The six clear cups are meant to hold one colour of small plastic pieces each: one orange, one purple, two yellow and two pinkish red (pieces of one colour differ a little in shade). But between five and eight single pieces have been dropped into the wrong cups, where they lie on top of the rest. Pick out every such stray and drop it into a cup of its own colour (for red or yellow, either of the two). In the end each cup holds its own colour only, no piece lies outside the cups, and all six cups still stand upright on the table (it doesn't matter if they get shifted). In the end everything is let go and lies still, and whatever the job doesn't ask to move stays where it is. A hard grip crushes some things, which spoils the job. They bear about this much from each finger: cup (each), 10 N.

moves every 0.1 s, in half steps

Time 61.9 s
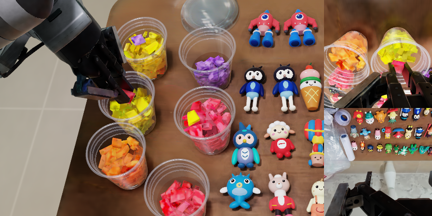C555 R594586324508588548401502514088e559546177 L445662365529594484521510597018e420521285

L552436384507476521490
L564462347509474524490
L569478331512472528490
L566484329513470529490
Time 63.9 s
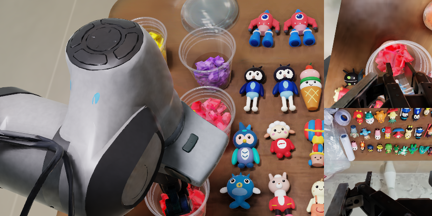C555 R594586324508588548401502514088e559546177 L465668324501600500479500598026e427518256

hold
hold
hold
hold
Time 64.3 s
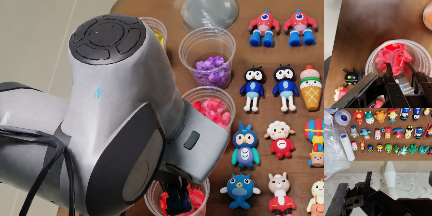C555 R594586324508588548401502514088e559546177 L466668324500600500479500598026e427518256

hold
hold
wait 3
L501488497
L501476497
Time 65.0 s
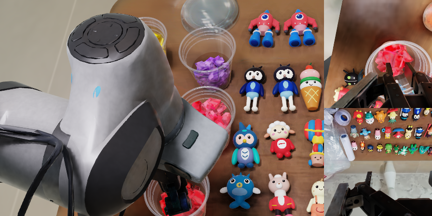C555 R594586324508588548401502514088e559546177 L465668324500600499478501598026e426518255

L502442499502496499500
L501408502504490499500
L506392521506484498500
L512388538508476497500
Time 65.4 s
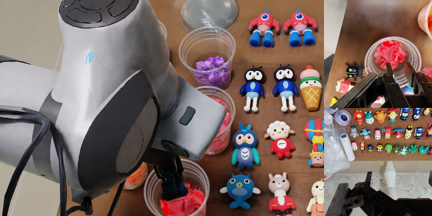C555 R594586324508588548401502514088e559546177 L465659326499600497473503596026e424518249

L523410575508470497507
L529436604504466499507
L529460621502464499506
L535478628497464499500
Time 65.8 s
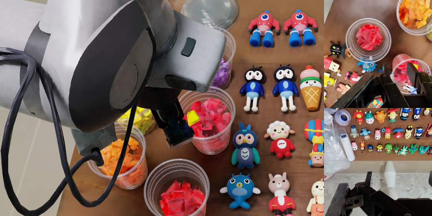C555 R594586324508588548401502514088e559546177 L467647338500600502460498591033e424519245

L540492611495466498500
L542500593493468498500
L538504565493474498500
L533502545495478498500
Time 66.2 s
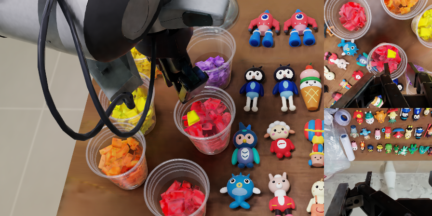C555 R594586324508588548401502514088e559546177 L470645354499600501444499583033e427518261

L527502522497486497500
L520500510497492499500
L515500501
L515498499
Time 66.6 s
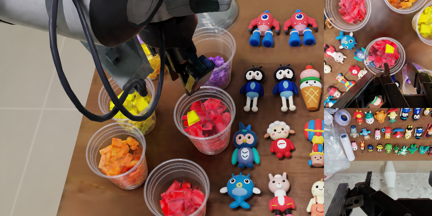C555 R594586324508588548401502514088e559546177 L471645356500600500440500580033e427518265

L513498500
L513500500
L511500500
L508502499
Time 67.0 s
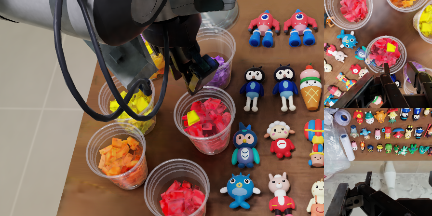C555 R594586324508588548401502514088e559546177 L473645356500600500440500580033e427518265

L504502501
hold
hold
hold
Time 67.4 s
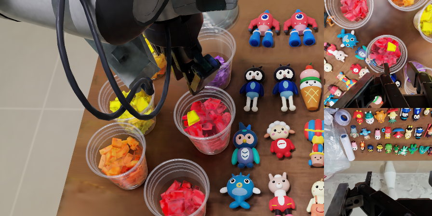C555 R594586324508588548401502514088e559546177 L473645356500600500439500580033e427518266

hold
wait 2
L504522499502502499491
L509544497502502499491
L512576498502504499491
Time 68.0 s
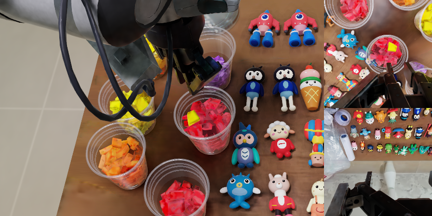C555 R594586324508588548401502514088e559546177 L474647356500600499440500580024e427518268

L509600497
L507596495
L502582495
L501558497
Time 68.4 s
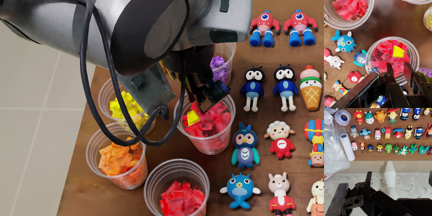C555 R594586324508588548401502514088e559546177 L475659356500600499441501581024e427520278

L497538499
L494520502
L493512505
L492506507
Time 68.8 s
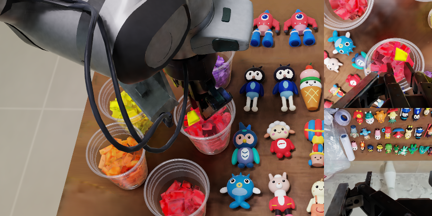C555 R594586324508588548401502514088e559546177 L475664356500600498441502581024e427521283

L492506507
L494506506
L494506506
L496508506
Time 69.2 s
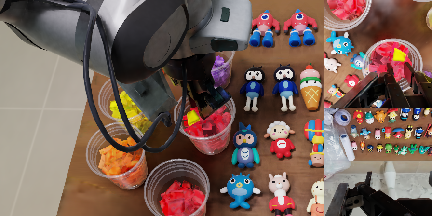C555 R594586324508588548401502514088e559546177 L475664356500600498441501581024e427521283

L496508506
L498508505
L497508503
L498510505
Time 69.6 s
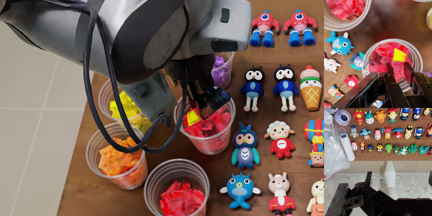C555 R594586324508588548401502514088e559546177 L475664356500600498441501581024e427521283

L498512505
L495514504
L494514502
L492514501
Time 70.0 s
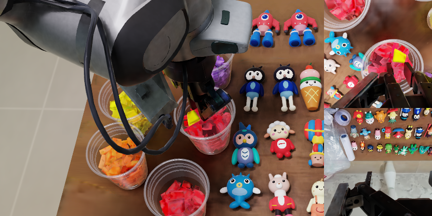C555 R594586324508588548401502514088e559546177 L474665356500600498441501581024e427522284

L489512498
L489508498
L489506498
L490506497504502499476
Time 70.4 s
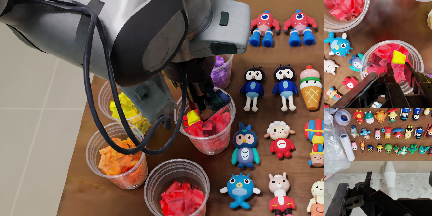C555 R594586324508588548401502514088e559546177 L474666356500600498441502580024e427522285

L490504497504502499476
L490504497504502499477
L490504497504502499492
L492502496
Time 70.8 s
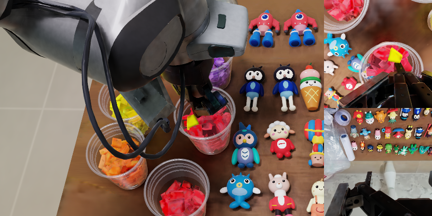C555 R594586324508588548401502514088e559546177 L474667356501600499440501580000e427522285

L495500498
L497496497
L497496497
L497496497
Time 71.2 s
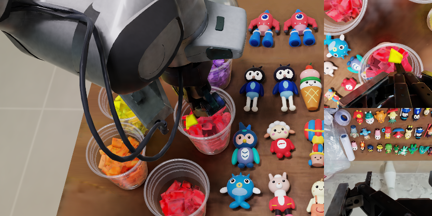C555 R594586324508588548401502514088e559546177 L473667356501600500441501581000e427522285

L497496497
L497496497
L499496496
hold
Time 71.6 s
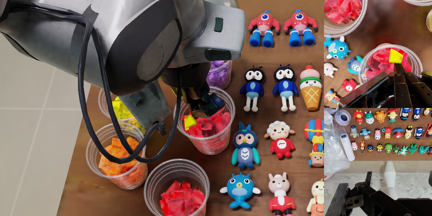C555 R594586324508588548401502514088e559546177 L473667356501600500441500581000e427522284

hold
hold
L504498501
L504498501
L504498501
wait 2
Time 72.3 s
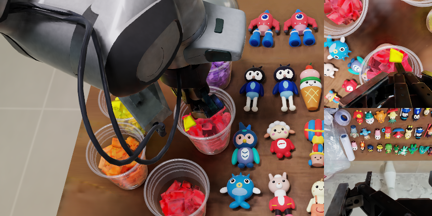C555 R594586324508588548401502514088e559546177 L473667356501600500442500581000e427521284

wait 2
L503494501
L503486501
L502480499498490501514
L501474496498484501513
L496480484498466501512
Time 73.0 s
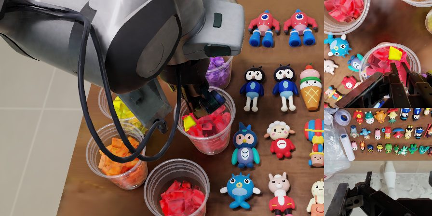C555 R594586324508588548401502514088e559546177 L473664356501600501438500578013e427521282

L493486475498448501500
L491494469499442503500
L490502465497442503500
L490504474499456503500
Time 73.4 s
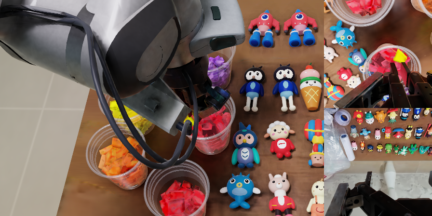C555 R594586324508588548401502514088e559546177 L472663354501600501421500562013e427520278

L493506481498470501500
L495506487498484501500
L497508491498490501500
L497508492500494500500
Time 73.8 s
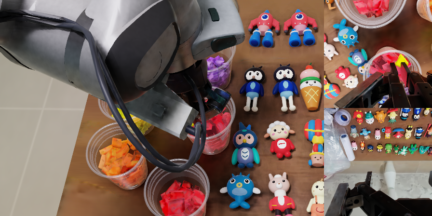C555 R594586324508588548401502514088e559546177 L472664352500600500415500553013e427520278

L498508494
L499508496
L501508496
L501510497
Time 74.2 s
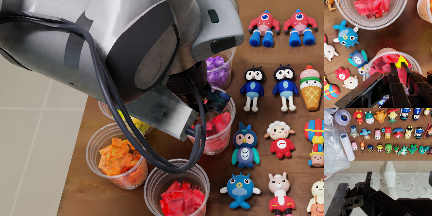C555 R594586324508588548401502514088e559546177 L471664352500600500415500553013e427520278

L501512497
L501512497
L501512497
L502510499
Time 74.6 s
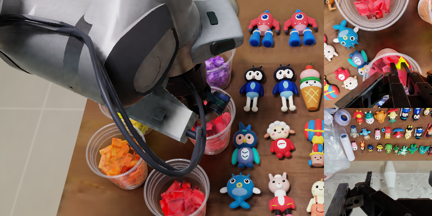C555 R594586324508588548401502514088e559546177 L471665351500600500415500552013e427520277

L502510499
L504510501
L508510499
L510510498500500500505
L512510498498500501505
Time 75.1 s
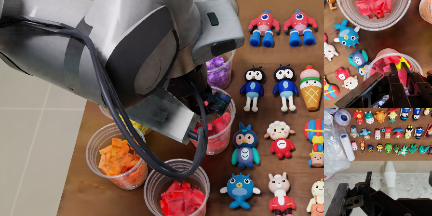C555 R594586324508588548401502514088e559546177 L472665351500600501414500551015e427520277

L514510497498500501511
L515510499498500501507
L513508500498502501512
L511508502498502501507
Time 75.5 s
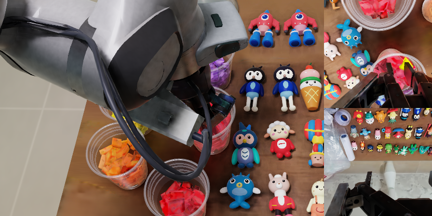C555 R594586324508588548401502514088e559546177 L473665350500600500414500551027e428520277

L510508503498502501506
L508508504
L508502504
L508494504
L506478506498516501500
L505464509498530501500
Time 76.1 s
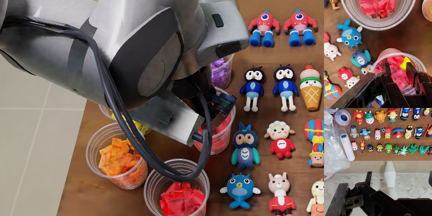C555 R594586324508588548401502514088e559546177 L473665350500600501414500552031e428520277

L501452515498558501500
L495442517498578501500
L493446515498582501500
L490456512498576501500
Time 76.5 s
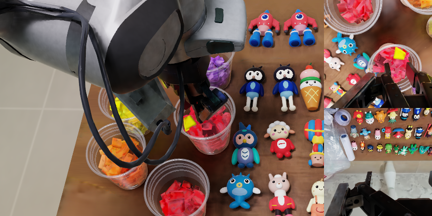C555 R594586324508588548401502514088e559546177 L473660353500600501436499577031e427519275

L493470505498552501500
L497480499497530499500
L501486496497514499500
L502486495495508498500
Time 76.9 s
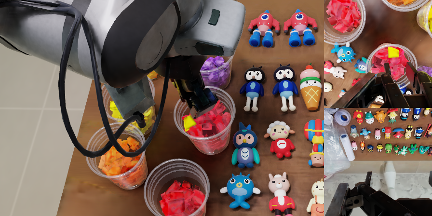C555 R594586324508588548401502514088e559546177 L472658354499600502453498588031e427519273

L501486496495504498500
L499486496
L499486498
L500490500
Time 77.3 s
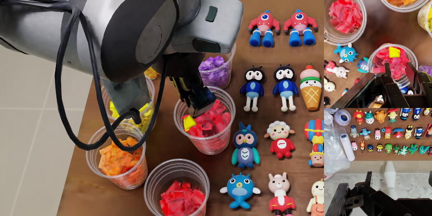C555 R594586324508588548401502514088e559546177 L472657354500600500454501589031e427519273

L500494500
hold
hold
hold
hold
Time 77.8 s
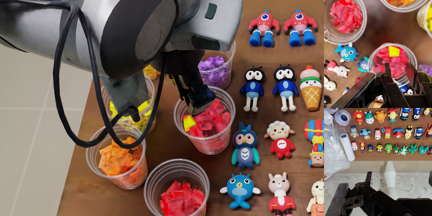C555 R594586324508588548401502514088e559546177 L472656354500600499454501589031e427519272

L499512496500476500483
L497522492500452500483
L496534489501432502484
L495546487501422502500
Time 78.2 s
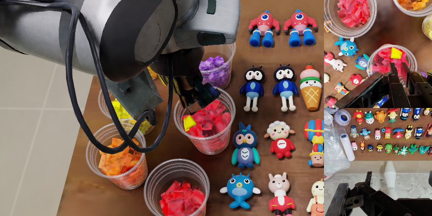C555 R594586324508588548401502514088e559546177 L472657353500600499436501577013e427519272

L498550490503428501500
L501550496503436501500
L501546497503458501500
L503540501503476501500
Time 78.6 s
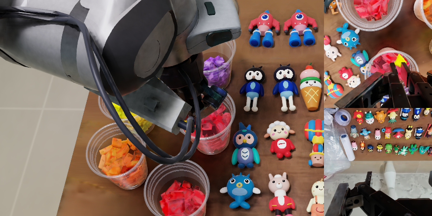C555 R594586324508588548401502514088e559546177 L471661351501600498417501555013e427519274

L503534503504490501500
L501528504504494501500
L499524504
L499522503
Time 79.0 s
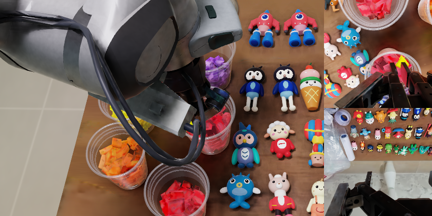C555 R594586324508588548401502514088e559546177 L472663351501600498415502552013e427520276

L499524504
L499526504
L499526504
L499528503
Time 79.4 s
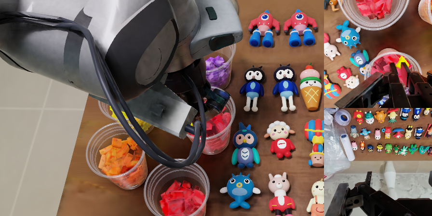C555 R594586324508588548401502514088e559546177 L472663351501600498415502552013e427520277

L499524503
L499522504
L501520504
L503518503
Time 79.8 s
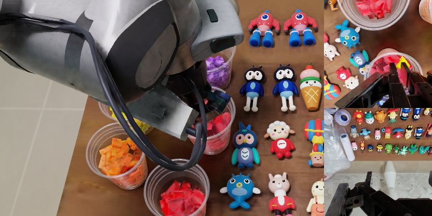C555 R594586324508588548401502514088e559546177 L472664351501600499414501552013e427520278

L504518501503498501506
L506516500503500501506
L511512500503500501510
L513512500503500501505
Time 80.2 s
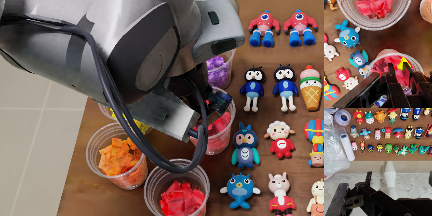C555 R594586324508588548401502514088e559546177 L472665351500600499414501552021e427520278

L515512499503500501510
L516512498502500499506
L516512498502500499511
L515510499502500499505
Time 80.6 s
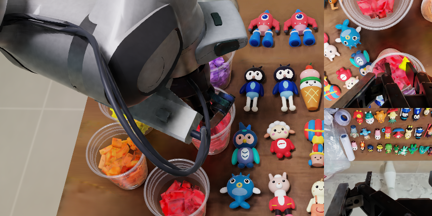C555 R594586324508588548401502514088e559546177 L472665351500600499414501552032e428520279

L513510500502500499505
L513510500
L511502500
L511494500
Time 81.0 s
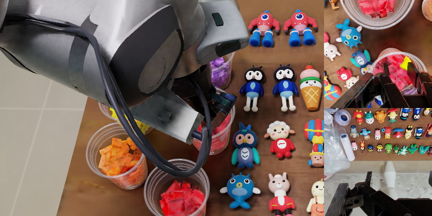C555 R594586324508588548401502514088e559546177 L473665351501600500415501552035e428520279

L508488505500530500500
L507482512500562500500
L503482520500590500500
L500486523500600500500
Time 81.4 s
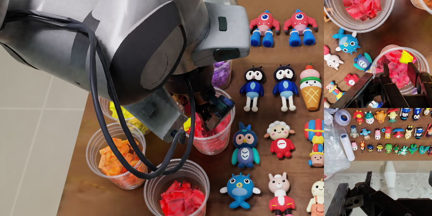C555 R594586324508588548401502514088e559546177 L474664352501600501434500575035e428520279

L498490518498572501500
L496494512498542501500
L496496508498518501500
L498498505498510501500
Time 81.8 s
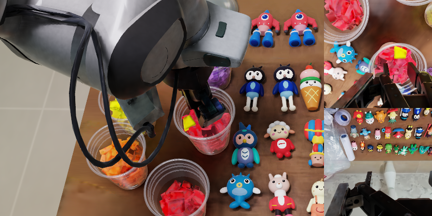C555 R594586324508588548401502514088e559546177 L474663353501600501452500588035e428520279

L497498503498506501500
L497498503
L497498503
L498498505
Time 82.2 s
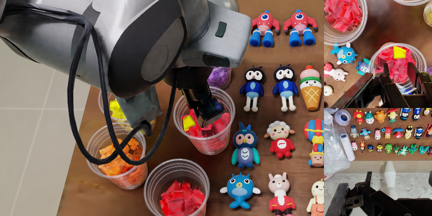C555 R594586324508588548401502514088e559546177 L474663354500600500455500589035e428520279

L497500503
hold
hold
hold
